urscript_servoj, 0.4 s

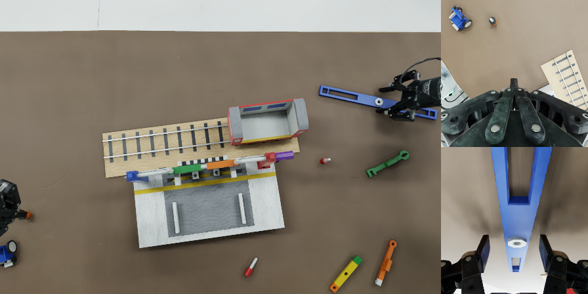R joints 124 -62 -121 -84 -22 122 99, 724 -468 17, 12 50 -86, -98 21 -1, 60. L joints -22 -27 15 -130 6 104 -75, 416 402 259, 0 0 -100, 93 -37 0, 0. Camera 454 15 873, 15 -1 -99, 0 -100 1
servoj([2.1620, -1.0762, -2.1152, -1.4647, -0.3783, 2.1301, 1.7344]) # right
rq_move(80) # right
servoj([-0.3922, -0.4783, 0.2572, -2.2685, 0.1109, 1.8143, -1.3147]) # left
rq_move(255) # left

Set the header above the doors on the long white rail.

servoj([2.1578, -1.0762, -2.1124, -1.4647, -0.3790, 2.1252, 1.7350]) # right
rq_move(197) # right
